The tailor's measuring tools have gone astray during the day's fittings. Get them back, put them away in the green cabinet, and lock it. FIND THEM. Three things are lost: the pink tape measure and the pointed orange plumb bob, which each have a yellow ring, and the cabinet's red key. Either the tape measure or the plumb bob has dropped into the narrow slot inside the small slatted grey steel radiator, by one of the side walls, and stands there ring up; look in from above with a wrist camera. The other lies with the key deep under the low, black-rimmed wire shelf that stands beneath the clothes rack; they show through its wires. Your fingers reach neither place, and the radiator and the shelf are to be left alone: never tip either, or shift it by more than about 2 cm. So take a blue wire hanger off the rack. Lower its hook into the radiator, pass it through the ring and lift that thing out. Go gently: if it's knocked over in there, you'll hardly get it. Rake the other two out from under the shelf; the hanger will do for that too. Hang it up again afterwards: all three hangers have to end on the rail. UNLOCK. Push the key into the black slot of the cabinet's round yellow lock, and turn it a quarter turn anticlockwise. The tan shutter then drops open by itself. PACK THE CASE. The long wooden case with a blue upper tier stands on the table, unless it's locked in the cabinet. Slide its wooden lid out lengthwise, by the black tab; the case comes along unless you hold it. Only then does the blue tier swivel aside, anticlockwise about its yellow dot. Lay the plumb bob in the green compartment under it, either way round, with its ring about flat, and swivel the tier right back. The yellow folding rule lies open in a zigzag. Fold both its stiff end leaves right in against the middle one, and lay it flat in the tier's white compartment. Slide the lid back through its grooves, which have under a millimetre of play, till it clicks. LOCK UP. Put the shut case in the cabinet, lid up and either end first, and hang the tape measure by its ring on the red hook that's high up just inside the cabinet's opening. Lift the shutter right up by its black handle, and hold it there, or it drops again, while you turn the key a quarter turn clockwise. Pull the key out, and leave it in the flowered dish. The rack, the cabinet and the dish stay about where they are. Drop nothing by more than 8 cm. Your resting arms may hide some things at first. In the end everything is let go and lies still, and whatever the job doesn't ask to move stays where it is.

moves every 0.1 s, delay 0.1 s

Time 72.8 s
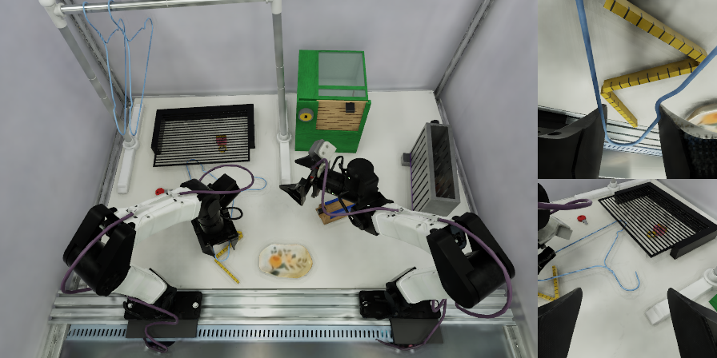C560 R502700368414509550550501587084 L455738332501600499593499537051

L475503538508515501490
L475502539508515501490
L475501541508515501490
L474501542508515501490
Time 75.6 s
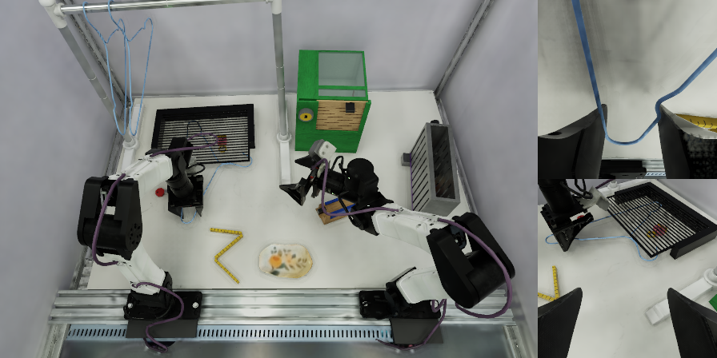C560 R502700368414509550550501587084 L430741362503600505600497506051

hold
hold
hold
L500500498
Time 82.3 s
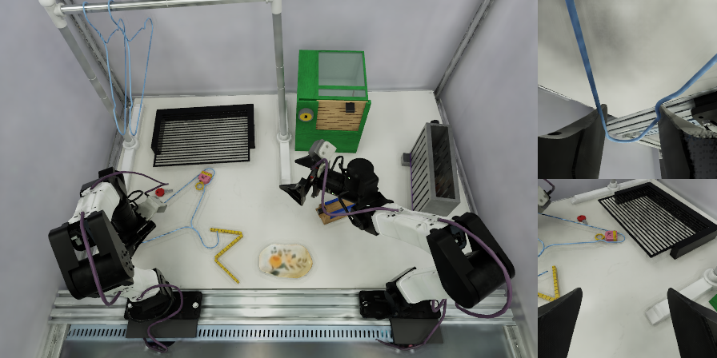C560 R502700368414509550550501587084 L389735334493599488578498437051

L498500483498503499490
L499500485498503499490
L501501487498503498490
L503501490498503498490
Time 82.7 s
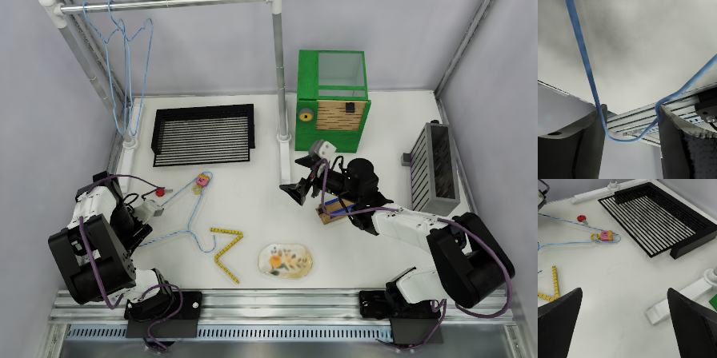C560 R502700368414509550550501587084 L387735332492599488577498436051

L505501491498502498490
L506501491498502498490
L506501491498502498490
L506501491498502498490
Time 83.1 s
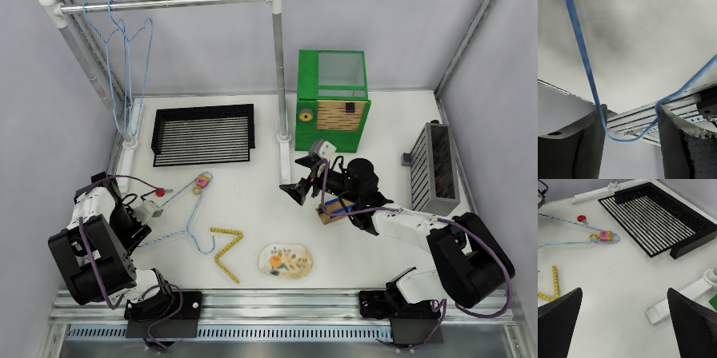C560 R502700368414509550550501587084 L387735331492599488577498436051

L506501492498502498490
L505500494
L504500496
L503500497
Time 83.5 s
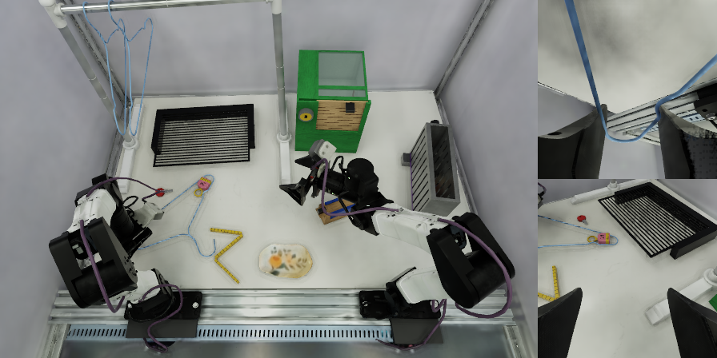C560 R502700368414509550550501587084 L388735330493599487576497435051

L502500498
hold
hold
hold
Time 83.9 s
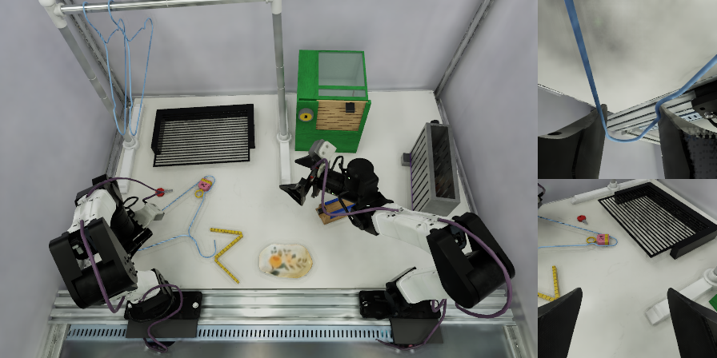C560 R502700368414509550550501587084 L388735329493599486576496435051

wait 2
R493492509499501493500 L502498505502500499490
R485484519497501486500 L503496509504501498490
R486483519498501487500 L503496509504501498490
R487484514496501482500 L501493508507501496490
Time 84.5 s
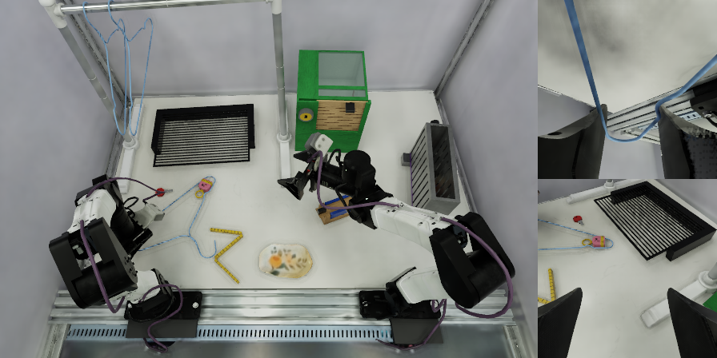C560 R501698371414512550551500586084 L388735329494599486575495435051

R492500506492500477500 L499490507511500493490
R494498500490500472490 L499474511513501494490
R497489496492498471490 L499459516512502497490
R505491485491498469479 L506448527513508503490
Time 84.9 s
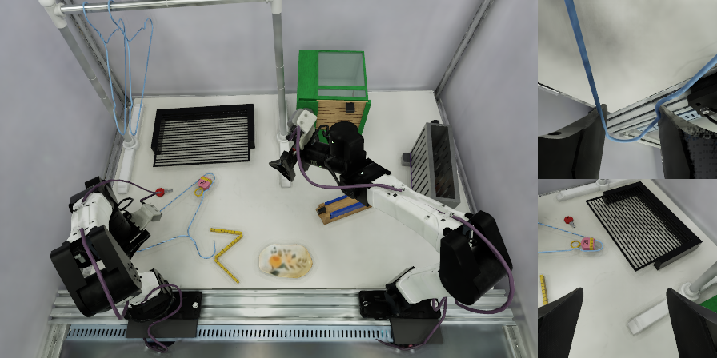C560 R496684377417524551550491586078 L388732328498599490575495434051

R511496478490497468486 L513445534514512509490
R519499469490496467480 L522454534516514511490
R524499464490494467489 L524461531516512513490
R529499460491493468492 L521469529518507512490
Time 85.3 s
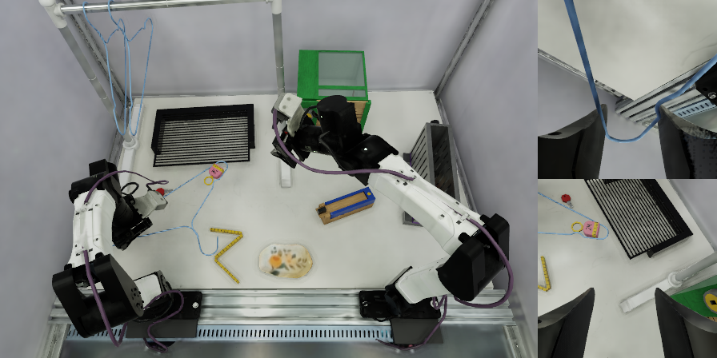C560 R497673374424543549546482587055 L394718336490599504562509422051

R532499458491493470500 L519472531520505511490
R529505463492494474500 L513477529519501508490
R531505462492493475500 L513479530520501506490
R532503462493493476500 L515480533522501505490
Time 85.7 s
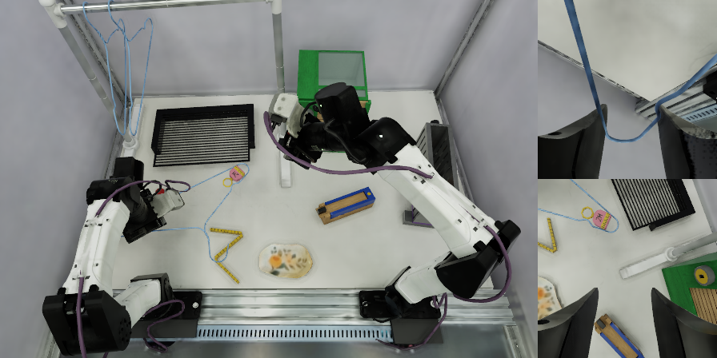C560 R504666365433560543537476590051 L402712340483597516549523416051

R531500463494493478500 L516481534522502504490
R523503471495494484500 L523481538525505503490
R516509481495496488500 L526482540527506502490
R510512488495497491500 L531482544529507501490
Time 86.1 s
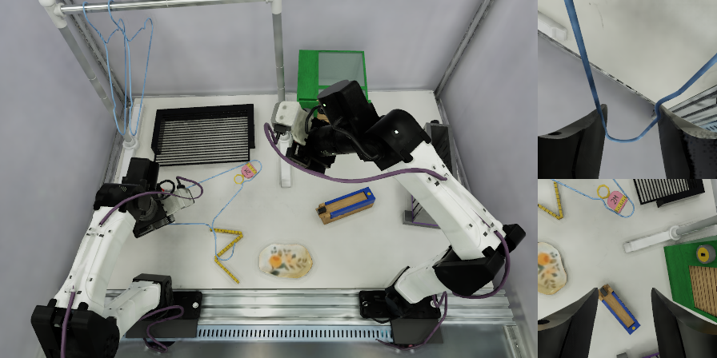C560 R511663357441571539529474592051 L408708345481593531539537416051

R506509492497498494500 L535479548531508499490
R503505494498498496500 L525481541526503498490
R501503495499498497500 L526479542526503496490
R501503495499498498500 L529477543527505496490
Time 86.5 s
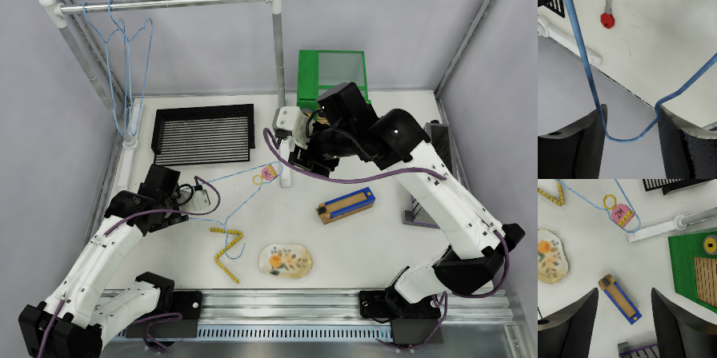C560 R513665355444574537527474593051 L417706352485586549526551418051

R500501497 L526478538524504495490
L532475540525506495490
L534472541527507494490
L530474538525505495490
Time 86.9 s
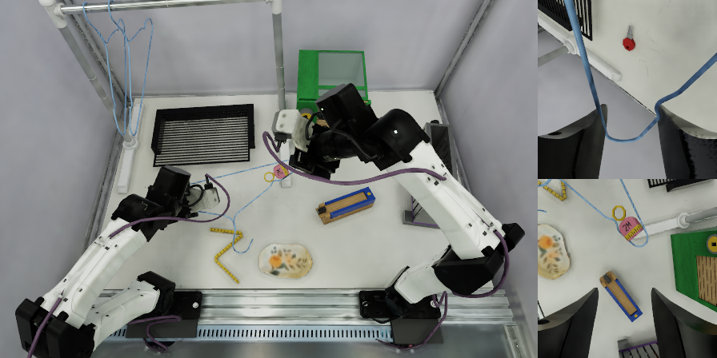C560 R514666354445576536526475593051 L424705357490580559520560423051

L536472537526508494490
L538467539527508494490
L533469535525506493490
L538466534526507493490
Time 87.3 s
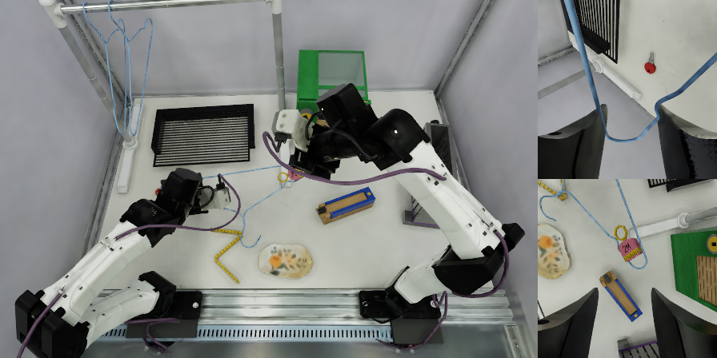C560 R514666354445576536525475593051 L433702363498569572510572431051

L541465534527508493490
L535468530524506493490
L539465529526507492490
L541460528528507492490
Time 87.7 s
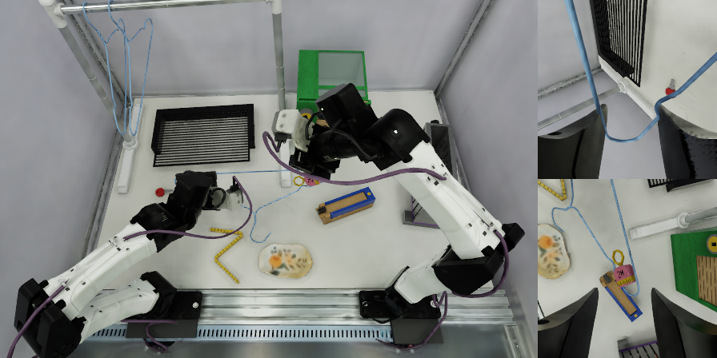C560 R514666354445576536525475593051 L443699368507559581502581441051

L534462525525505491490
L538459522527506491490
L538456520528506490490
L531459517525504490490
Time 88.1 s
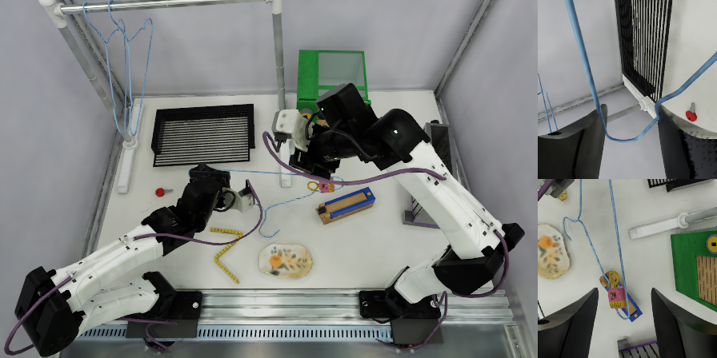C560 R514666354445576536525475593051 L453696371516546587496589454051

L531458513525504490490
L527456511525503489490
L525457510525502489490
L520461508521501488490
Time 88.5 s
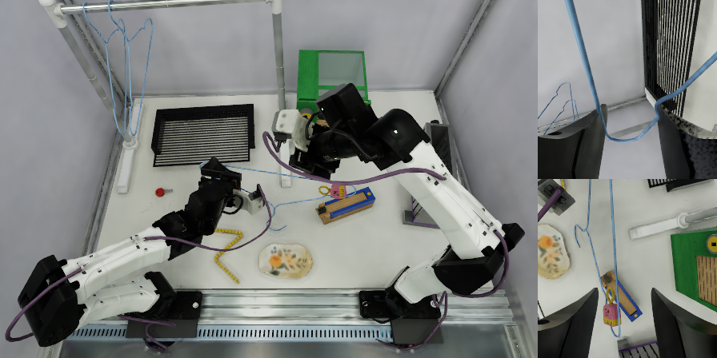C560 R514666354445576536525475593051 L461692372523533592491594468051

L516461507520500488490
L513462505519500487490
L512464504518500487490
L512467503516500488490
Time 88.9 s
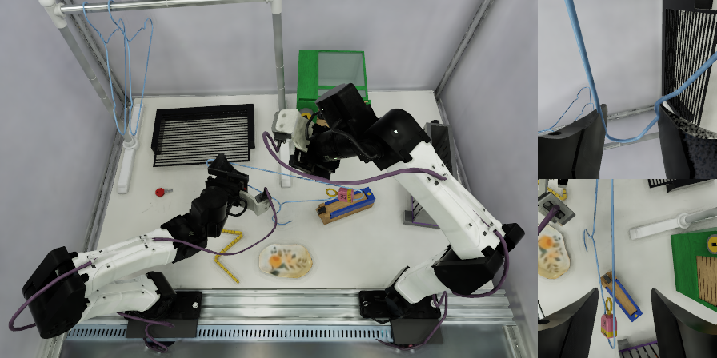C560 R514666354445576535525475593051 L466688373527522594490597480051

L510467503515500488490
L510467502515500488490
L509469501514500488490
L506472502512499488490
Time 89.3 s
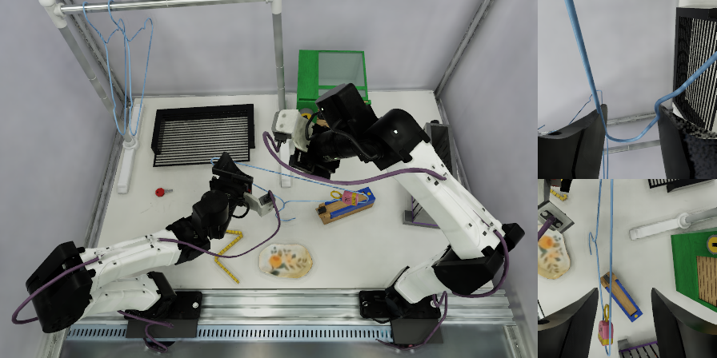C560 R514666354445576535525475593051 L469686373529516594489598487051

L504474502511499487490
L501475503509498487490
L500477502508498487490
L500478502507498488490
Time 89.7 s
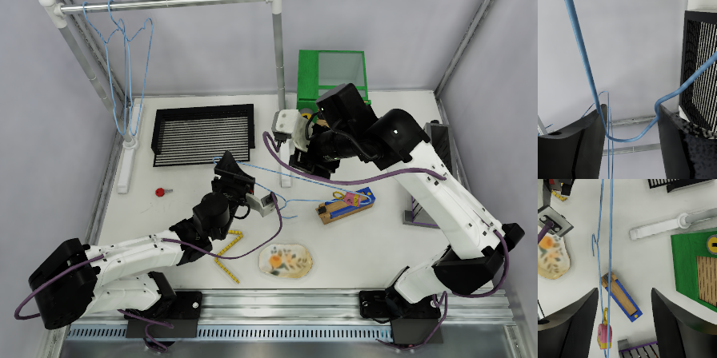C560 R514666354445576535525475593051 L470684372531511595489599492051

L501479502507498488490
L501480502506499488490
L501482502505499489490
L500483501505500490490
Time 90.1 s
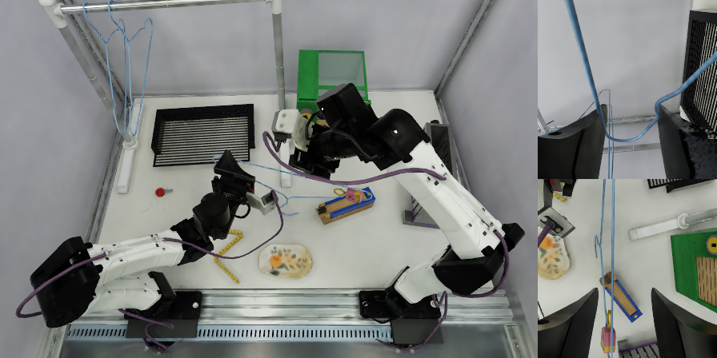C560 R513666354445575536525475593051 L470683373530508595492599494051

L500485501504500492490
L500488501503500494490
L501493500502500496490
L501496500
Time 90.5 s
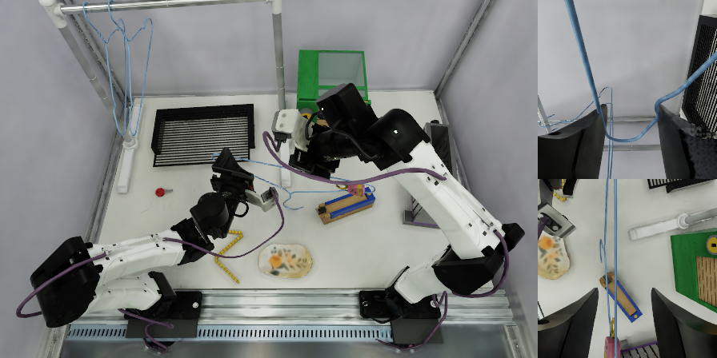C560 R513666354445575536525475593051 L470680373530503595498600497051

L501497500
hold
hold
hold
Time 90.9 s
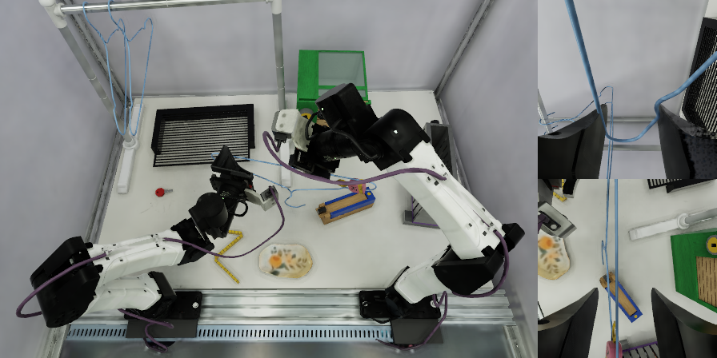C560 R513666354445575536525475593051 L470679373530502595501600498051

L497509501494498508490
L494518501489495514490
L492519501488494517490
L491516500488494516490
L490513498489494515490
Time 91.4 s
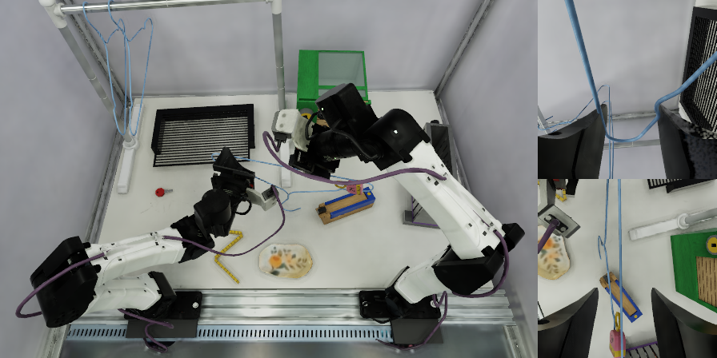C560 R513666354445575536525475593051 L470681374527509596494600493051

L491510498489494513490
L490509497489494512490
L489509497488494512490
L488511497487493512490
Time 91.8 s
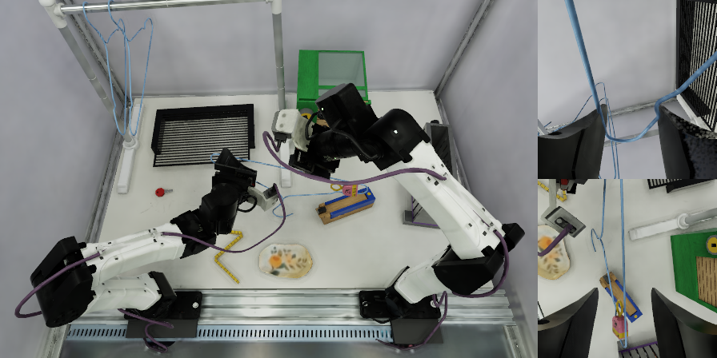C560 R513666354445575536525475593051 L469684374520520596483597483051

L488513497486493512490
L489515496486492512490
L489519496485492512490
L488520496484492512490
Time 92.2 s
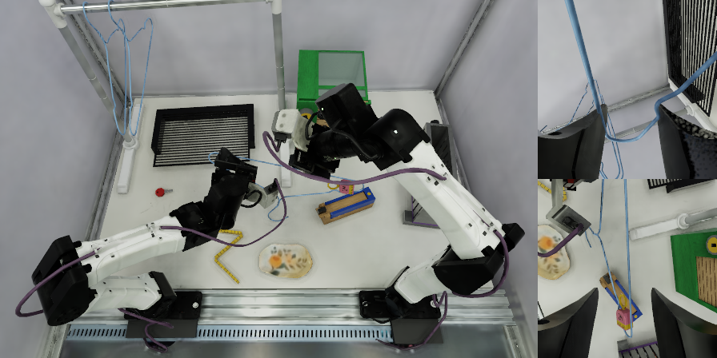C560 R513666354445575536525475593051 L467684374512532594477593471051

L487519495483492511490
L486517495483491510490
L486517495483491509490
L485518494482490509490
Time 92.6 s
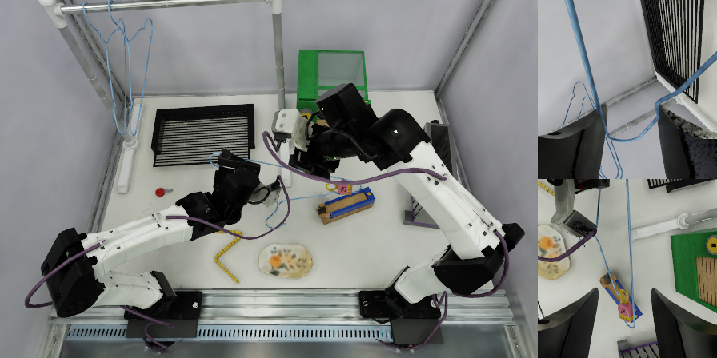C560 R513666354445575536525475593051 L467687374505544589474587458051

L484519494481490509490
L483519494480490508490
L482519494480490508490
L482521493479490507490
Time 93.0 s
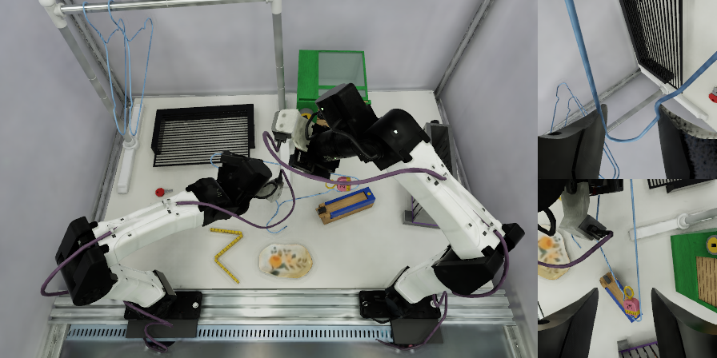C560 R513666354445575536525475593051 L466690375496556583475579445051

L484521493479491507490
L484522492479491506490
L485522491479491505490
L485522491479491504490
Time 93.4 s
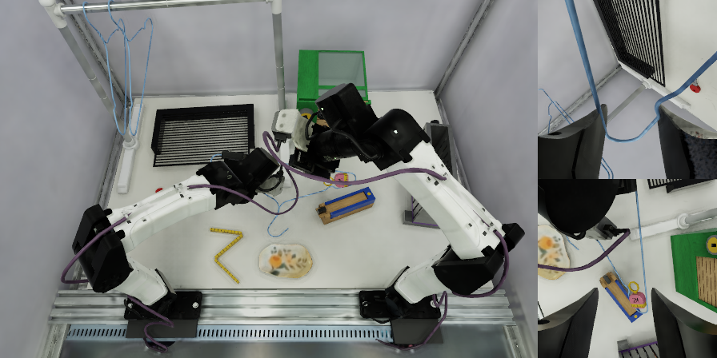C560 R513666354445575536525475593051 L465694376488568573479570431051

L485522491478491504490
L485523491478491504490
L485524490478491503490
L486525489478492503490
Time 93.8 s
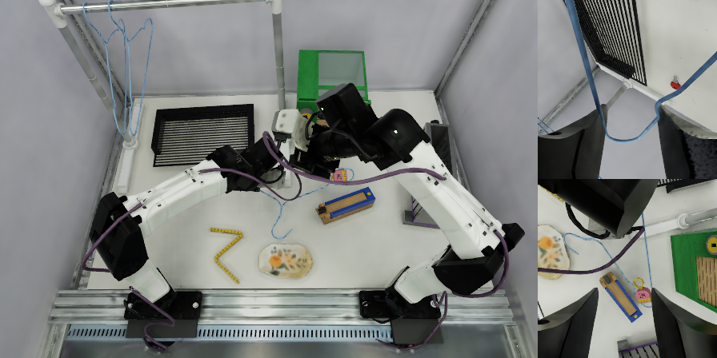C560 R513666354445575536525475593051 L465698377483577562485560422051

L486525488478492502490
L486525488477492501490
L486525487477492501490
R504507512498508501500 L486525487477492501490
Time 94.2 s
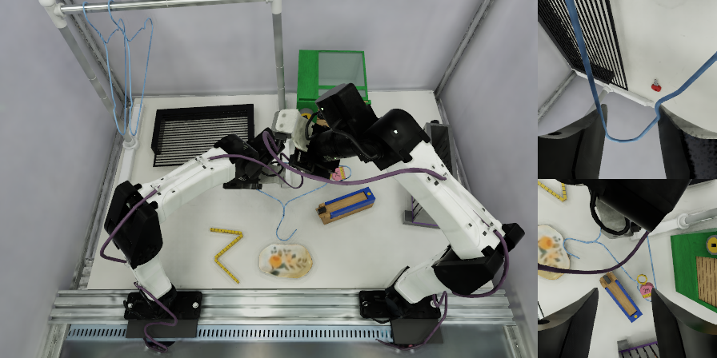C560 R513666354445575536525475593051 L464706378480586546494546412051

R509513524496515501500 L487525486477492501490
R509524534495521502500 L487524486478493501490
R509534539494524502500 L487522485479494501490
R506536533494521501500 L487517485482495501490
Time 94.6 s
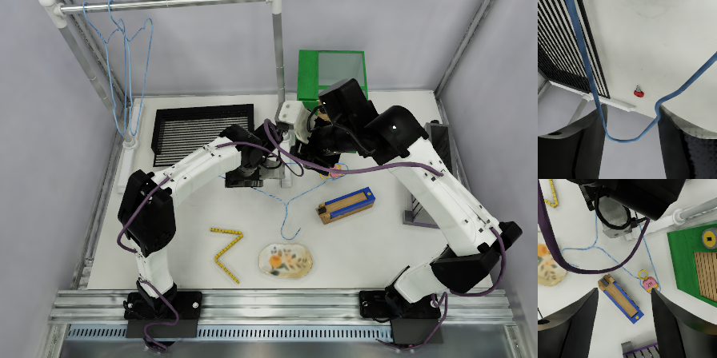C560 R515668360447575539536478591051 L464713378479592532503533406051

R506536532496521502481 L488515485483496501490
R507535533497521502481 L489515486483496500490
R508535530498520502486 L489514486483497501490
R510537531498522503490 L488516487483497501490
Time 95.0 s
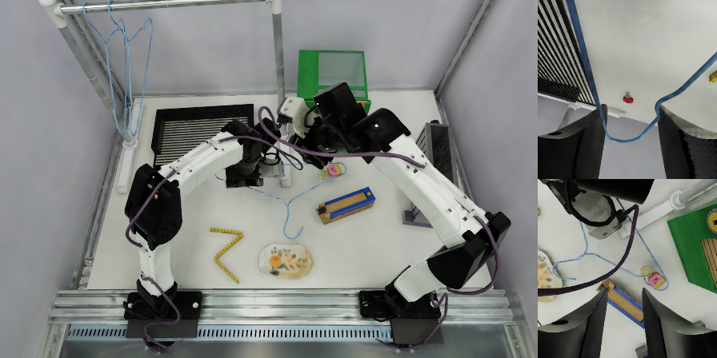C560 R515678367452576544551483585033 L463717379480595523508525403051

R511539531498522503491 L488516486484497501490
R511537528498521503494 L488514485484497500490
R514539529498522503494 L488514486484497500490
R515541527499523504494 L489514486484498500490
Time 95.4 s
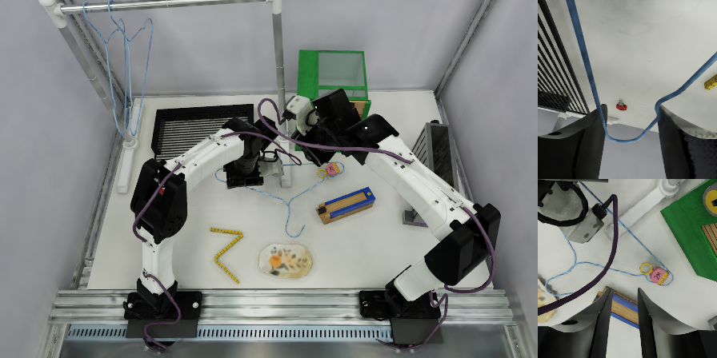C560 R517688374459577549565487575023 L463722380482597515512518402051

R515539524499521503495 L489514486485498500490
R518541523499522504500 L489514485485499500490
R518541523500523504500 L489514485485499500490
R519539519500522504500 L490512486486499500490
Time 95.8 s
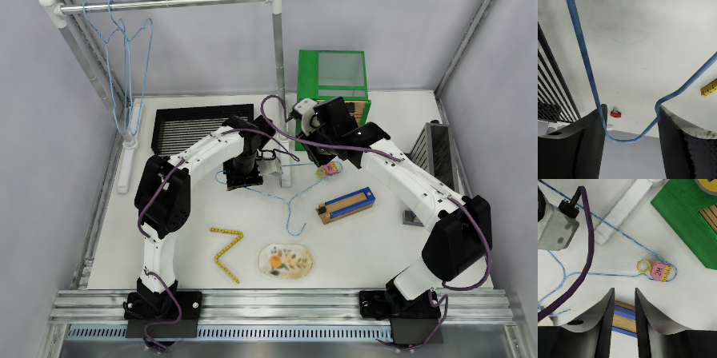C560 R520700380465577554577491563018 L462726380484598509516511402051

R521541517500522504500 L490513487487499500490
R522540516501522504500 L490512487488500500490
R522539514501522504500 L491510487489500500490
R521536513501520503500 L490509487489501500490
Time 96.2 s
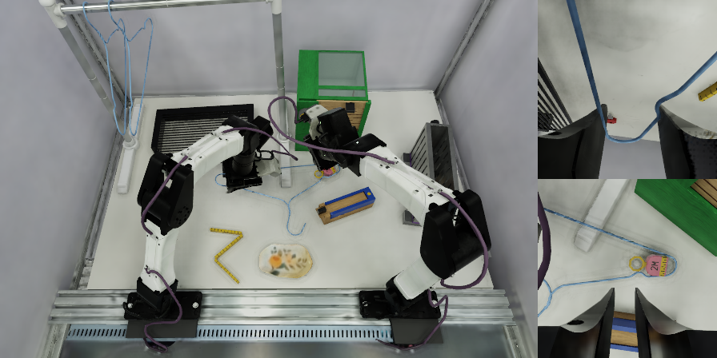C560 R524710383471576558586495550018 L462730380485599504518507402051

R519530512501518503500 L490509486489501501490
R517525510502516502500 L490508486490501501490
R517521508501514502500 L490507485490502502490
R515519505501512501500 L490506485490502502490
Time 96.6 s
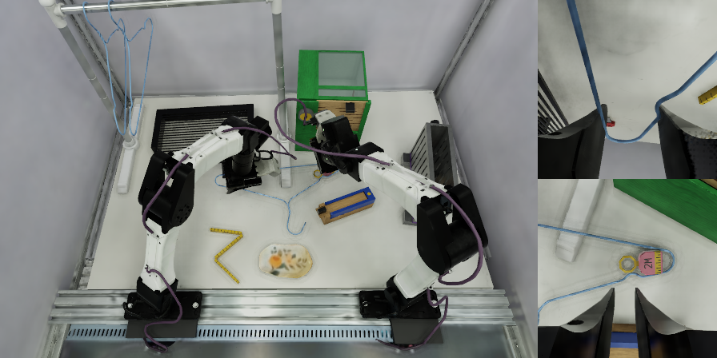C560 R528719386476576561593499537018 L461732380485599502520505402051

R514518504500511500500 L490506484490502502490
R514518502500510499500 L489507484490502502490
R514517501500509499500 L489506484490502502490
R513515499499507499500 L488509483489502502490
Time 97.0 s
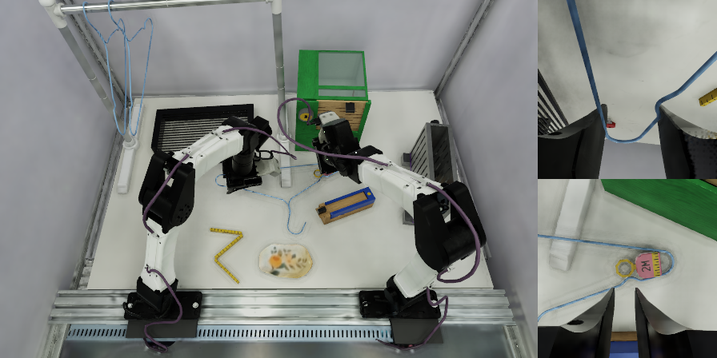C560 R529722388479574564595501530018 L462732381486599503520505402051

R513512499499506498500 L487512482488502502490
R511510499499505498500 L487513481488502503490
R510510498499505498500 L487512480488502503490
R510510498499505498500 L487510480488502503490
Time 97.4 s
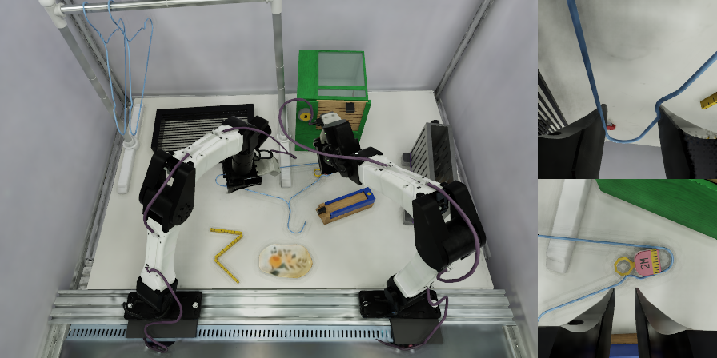C560 R530723388480574564596502529018 L462733381486599503520505402051

R510510497499505497500 L487508479488502503490
R510509497499504497500 L487507479488502503490
R507506498499503498500 L487507480489502503490
R504503499 L489506482490502503490
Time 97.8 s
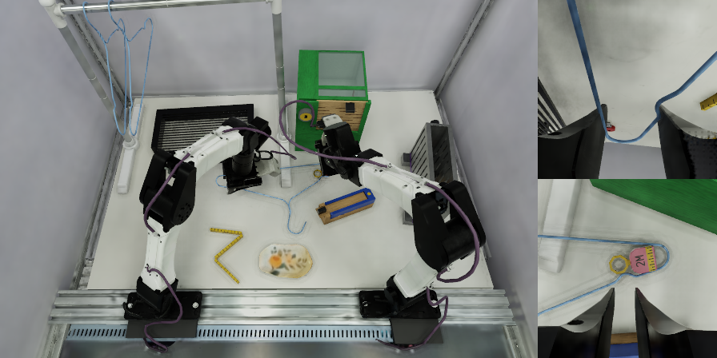C560 R531725388483575564597500526018 L461734381486599501520504402051

L490504484492502503490
L492501487493502503490
L493500490495502503490
L494499493497501503490
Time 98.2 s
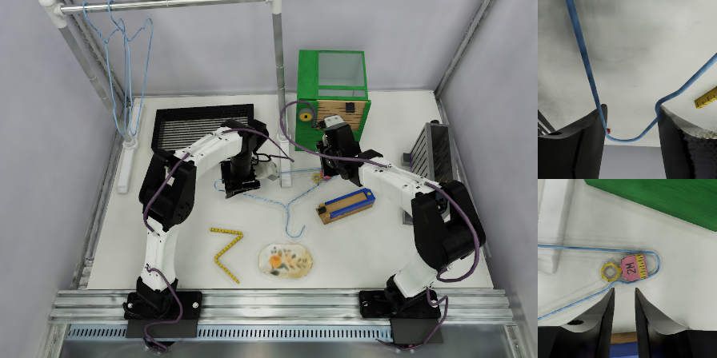C560 R532725388484575565597500524018 L460736378487599495519498402051

L495499497498501503490
L497500499
hold
hold
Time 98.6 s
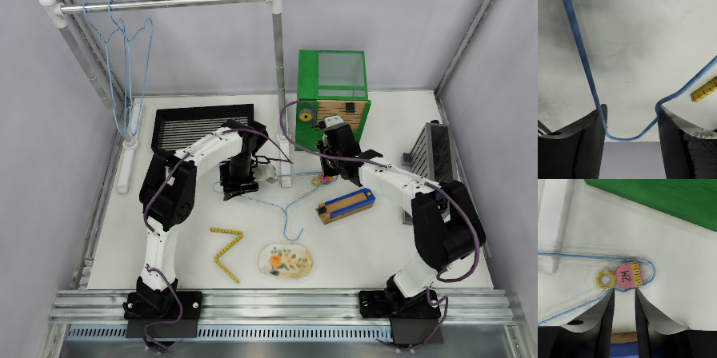C560 R532725388484575565597500524018 L459736376485599492518495402051

L500498502
L500498503
L500498503
L500498503
L501498503
L501498503
L501498503
R500510502 L501499503
R500521503 L501499503
R500530504 L501499502
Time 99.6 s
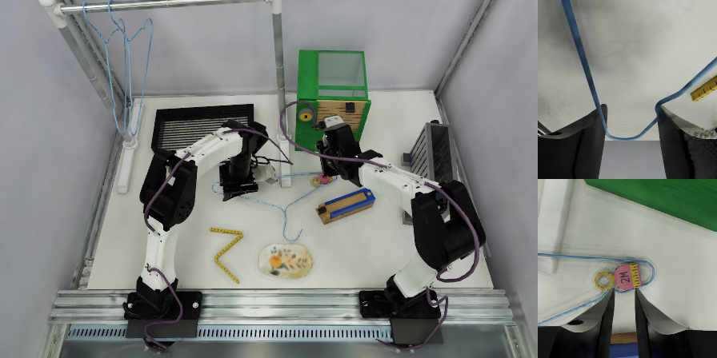C560 R532726388484575565597500524018 L458736376484598492518495402051

R500534505 L501499502
R498525508 L502499502
R497516510503499502500 L502499501
R496509511504499502495 L502500501
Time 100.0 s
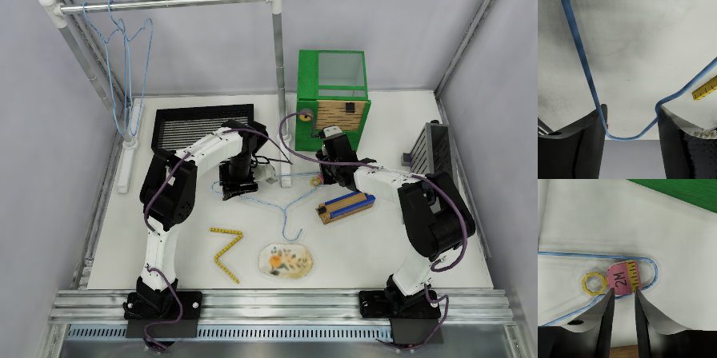C560 R533737387486577562597499523018 L458735376483598492518495402051

R496507510503498502495 L502501500
R496508508502498501500 L502501500
R497509507 L502501500
R497506505 L502501500
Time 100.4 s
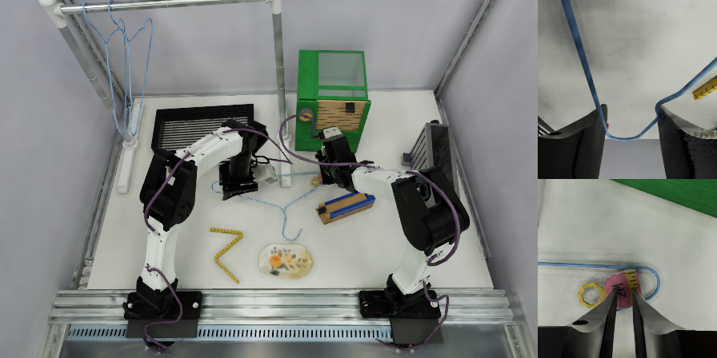C560 R533740390485575564597500523014 L458735376483598493518496402051

R498505502 L502501500
R499504500 L504500501
R499504500 L505499501
R499504499 L506499502
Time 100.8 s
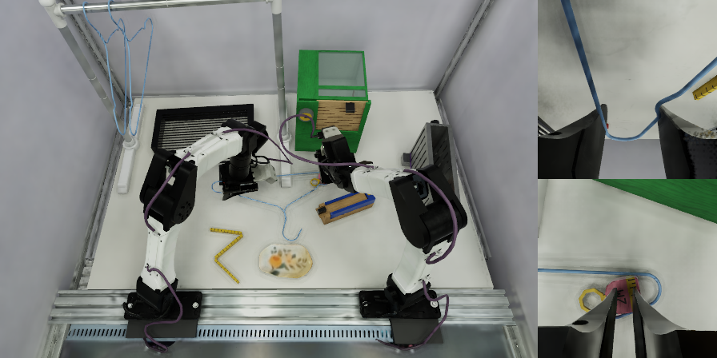C560 R532741391485574565597500523014 L458735376483598493518496402051

R500504499 L508498502
R500504498 L508498502
R501504498 L508497501
R501504498 L507497500501499498490
